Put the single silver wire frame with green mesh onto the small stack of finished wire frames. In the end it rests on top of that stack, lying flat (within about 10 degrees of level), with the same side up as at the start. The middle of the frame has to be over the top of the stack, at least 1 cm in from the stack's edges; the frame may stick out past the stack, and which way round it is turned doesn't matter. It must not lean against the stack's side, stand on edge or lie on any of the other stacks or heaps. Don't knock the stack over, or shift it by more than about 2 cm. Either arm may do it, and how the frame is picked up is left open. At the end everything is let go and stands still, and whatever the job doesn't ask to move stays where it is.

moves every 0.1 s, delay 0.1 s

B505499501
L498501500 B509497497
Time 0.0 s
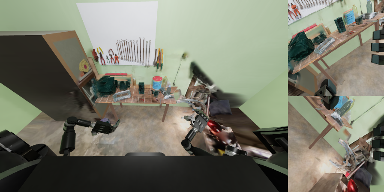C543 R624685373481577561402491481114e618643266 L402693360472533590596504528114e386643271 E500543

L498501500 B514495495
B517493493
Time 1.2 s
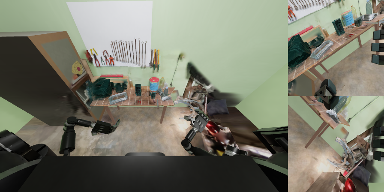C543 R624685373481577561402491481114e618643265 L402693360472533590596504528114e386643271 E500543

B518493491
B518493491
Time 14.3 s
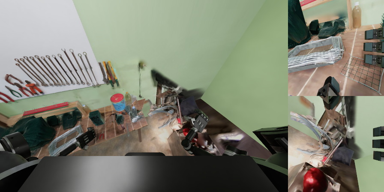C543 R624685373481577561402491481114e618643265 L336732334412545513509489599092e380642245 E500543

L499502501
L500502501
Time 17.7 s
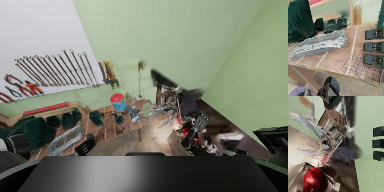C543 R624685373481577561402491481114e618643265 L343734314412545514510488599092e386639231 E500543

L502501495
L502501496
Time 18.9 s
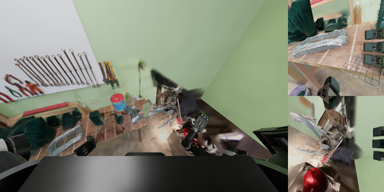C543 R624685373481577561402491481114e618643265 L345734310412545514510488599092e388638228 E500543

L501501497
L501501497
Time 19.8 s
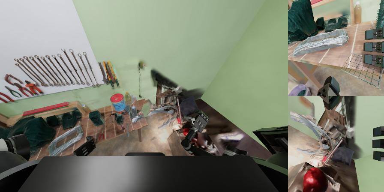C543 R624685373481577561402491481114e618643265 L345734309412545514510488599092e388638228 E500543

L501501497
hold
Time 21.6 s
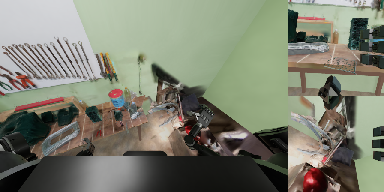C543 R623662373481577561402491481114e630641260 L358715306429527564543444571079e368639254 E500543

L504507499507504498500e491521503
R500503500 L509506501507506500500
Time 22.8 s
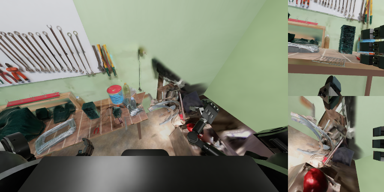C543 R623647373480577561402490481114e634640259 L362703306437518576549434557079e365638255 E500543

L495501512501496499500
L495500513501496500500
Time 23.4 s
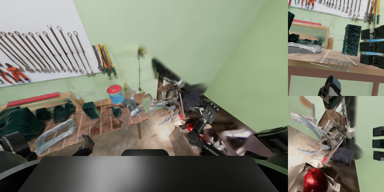C543 R623647373480577561402490481114e634640259 L360704312432518571544432559079e366639258 E500543

L497501508501497500500
L497500508501498500500e505503500
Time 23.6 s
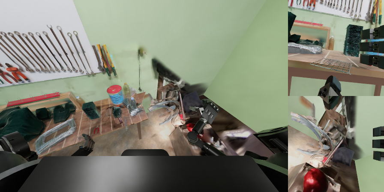C543 R623647373480577561402490481114e634640259 L359704314430517570543432560079e366639259 E500543

L497500507501498499500
L497500506
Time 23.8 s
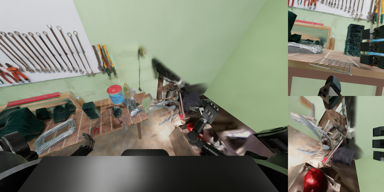C543 R623647373480577561402490481114e634640259 L358704316429518569541432560079e367639259 E500543

L498501505501498500500
L497501503500499502475
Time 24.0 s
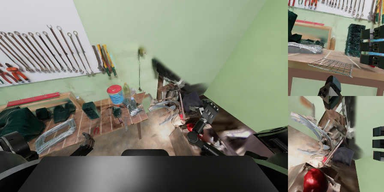C543 R623647373480577561402490481114e634640259 L358704317429517568541432561079e367639260 E500543

L496501501500500503475
L496501500499500503500
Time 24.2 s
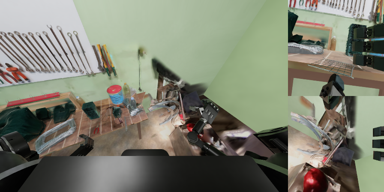C543 R623647373480577561402490481114e634640259 L357704317428516567541432561052e367640260 E500543

L496501500499500503478
L496500501499500503480e500500502
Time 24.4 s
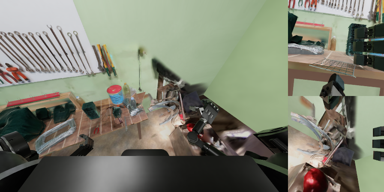C543 R623647373480577561402490481114e634640259 L357704317427515567542433561041e367639261 E500543

L496500501e501500505
L496499501500500502500
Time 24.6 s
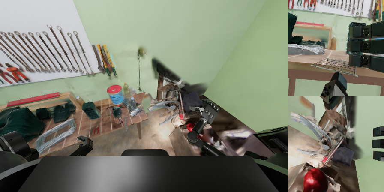C543 R623647373480577561402490481114e634640259 L356705317427515567543435562032e366639262 E500543

L498500500
L498500501500500501484
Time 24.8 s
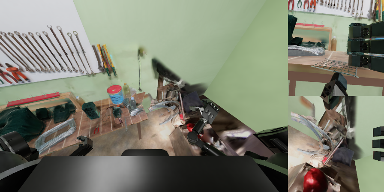C543 R623647373480577561402490481114e634640259 L355705317427514567544435562032e365638263 E500543

L498500500500500502484e503501501
L498500499
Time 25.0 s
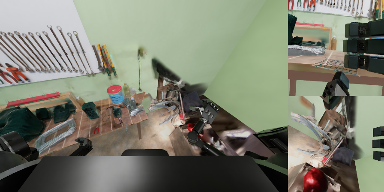C543 R623647373480577561402490481114e634640259 L355705316427514567545436563015e365638264 E500543

L497499500500499502500
L497500500
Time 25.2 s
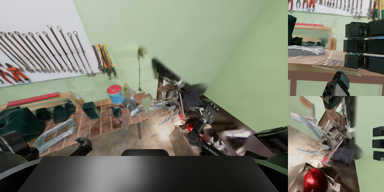C543 R623647373480577561402490481114e634640259 L354705316426513567546437563016e365638264 E500543

L497501499499500501485
L498500499500500502485
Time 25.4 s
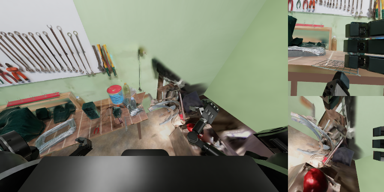C543 R623647373480577561402490481114e634640259 L354705317426513566546437563008e365638265 E500543

L498500499
hold
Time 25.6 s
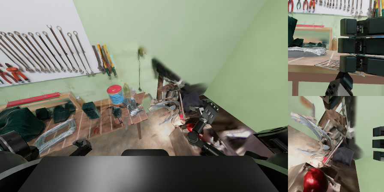C543 R623647373480577561402490481114e634640259 L353705316426512566546438563000e365638265 E500543

L498500500500500501500
hold
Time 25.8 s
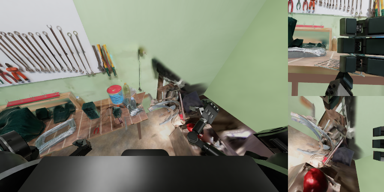C543 R623647373480577561402490481114e634640259 L353704316426512566547438563000e364638265 E500543

hold
hold
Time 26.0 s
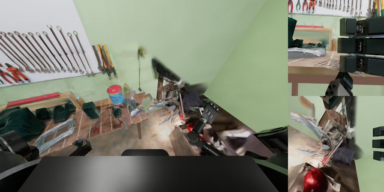C543 R623647373480577561402490481114e634640259 L353704316426512566547438563000e364637266 E500543

hold
L500490500
L500480500
L506476506500501500500
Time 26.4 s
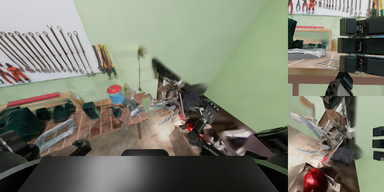C543 R623647373480577561402490481114e634640259 L353701315426511566547439563000e362635273 E500543

L514477508500502500500
L522478512500503500500
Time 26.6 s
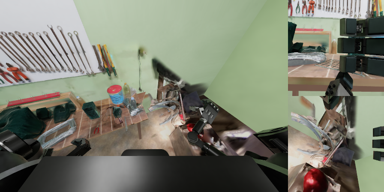C543 R623647373480577561402490481114e634640259 L356696317427510567549439562000e362633281 E500543

L527479514500504499500
L534476517500504499500
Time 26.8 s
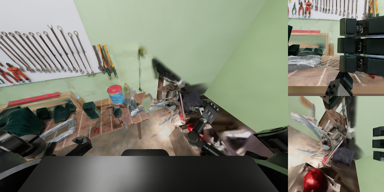C543 R623647373480577561402490481114e634640259 L362691319429510569550439561000e363630289 E500543

L538473519500505500500e498476543
L541472520500505499500e494472541
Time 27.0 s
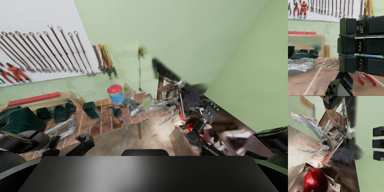C543 R623647373480577561402490481114e634640259 L370685323431510572553439559000e363626298 E500543

L540473519499505499500
L540473519499505499500
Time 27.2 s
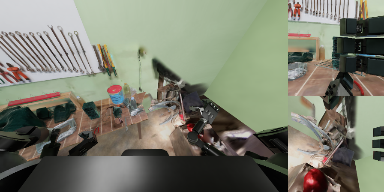C543 R623647373480577561402490481114e634640259 L376681326433510574554439558000e362621304 E500543

L539472519500505499500
L541472519500505500500
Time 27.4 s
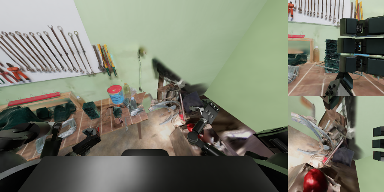C543 R623647373480577561402490481114e634640259 L384675330436511576556439556000e363616311 E500543

L540473518500505500500e496470524
L539473518500505499500e495470521
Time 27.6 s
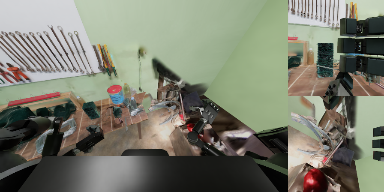C543 R623647373480577561402490481114e634640259 L393669333439511578558440554000e363610316 E500543

L536474517500505500500
L533476516501504500500
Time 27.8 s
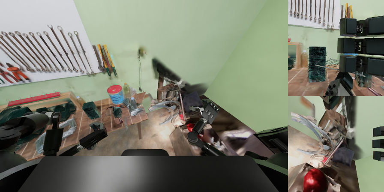C543 R623647373480577561402490481114e634640259 L401664337442511580560439552000e363604321 E500543

L529480514501503500500
L517489508
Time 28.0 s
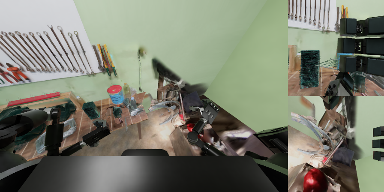C543 R623647373480577561402490481114e634640259 L409658340444511582562439550000e363598324 E500543

L504497502
hold
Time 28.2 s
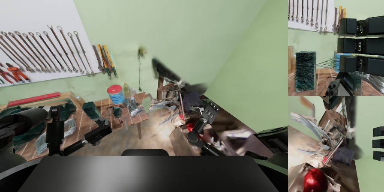C543 R623647373480577561402490481114e634640259 L410657341445511582562439550000e363597325 E500543

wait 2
L504502503500502499500e499499500
L515507510500505496500e499500501
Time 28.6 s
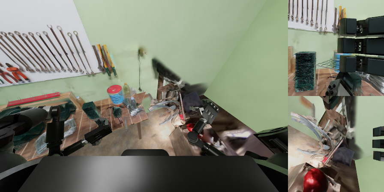C543 R623647373480577561402490481114e634640259 L411657341445511583562439549000e363597325 E500543

L526514520501509494500e500501500
L532519530502511494500e499502500
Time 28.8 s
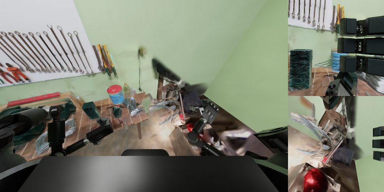C543 R623647373480577561402490481114e634640259 L415659344450513585562437547000e363596326 E500543

L532523538502512497500e499503500
L526526545502511501500e499502500
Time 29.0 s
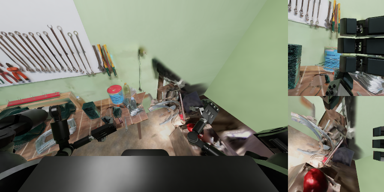C543 R623647373480577561402490481114e634640259 L422664351458515589563434541000e363597326 E500543

L515526550502508504500e498502500
L504524550501505506500e498502499
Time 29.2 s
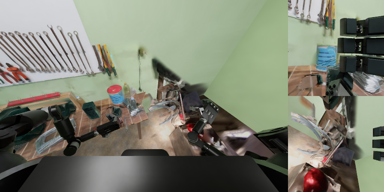C543 R623647373480577561402490481114e634640259 L427671364465513593568435534000e363597326 E500543

L496518542500502506500e498501500
L495511525499500504500e498500500
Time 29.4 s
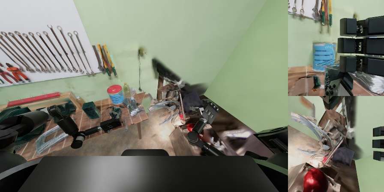C543 R623647373480577561402490481114e634640259 L426674372466512593570437533000e362597326 E500543

L498504510e499501500
L500501502
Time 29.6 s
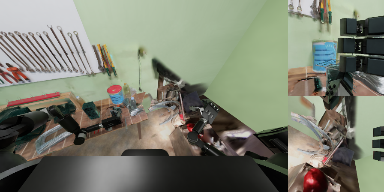C543 R623647373480577561402490481114e634640259 L426676376466511593572439534000e362597326 E500543

hold
hold
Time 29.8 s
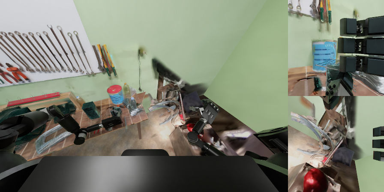C543 R623647373480577561402490481114e634640259 L426676376466511593572439534000e362597326 E500543

hold
L500502504
L500503507
L500503508
